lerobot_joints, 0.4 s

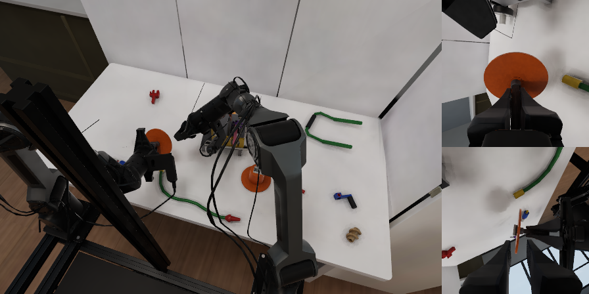R joints 33 123 -90 53 62 108, 292 71 139, -28 68 -68, -91 3 41, 22. L joints -72 99 -27 84 60 -70, 248 148 106, 83 16 -54, -51 -21 -84, 10. Camera -159 -195 799, 55 16 -82, 29 -96 0
{"right_j1.pos": 33.1, "right_j2.pos": 122.8, "right_j3.pos": -89.9, "right_j4.pos": 53.2, "right_j5.pos": 62.1, "right_j6.pos": 107.7, "right_grip.pos": 22, "left_j1.pos": -72.0, "left_j2.pos": 99.5, "left_j3.pos": -27.0, "left_j4.pos": 83.8, "left_j5.pos": 60.1, "left_j6.pos": -70.4, "left_grip.pos": 10}

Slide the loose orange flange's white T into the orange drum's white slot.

{"right_j1.pos": 33.3, "right_j2.pos": 124.6, "right_j3.pos": -91.1, "right_j4.pos": 58.8, "right_j5.pos": 62.1, "right_j6.pos": 110.2, "right_grip.pos": 22, "left_j1.pos": -72.0, "left_j2.pos": 99.5, "left_j3.pos": -27.0, "left_j4.pos": 83.8, "left_j5.pos": 60.1, "left_j6.pos": -70.4, "left_grip.pos": 0}
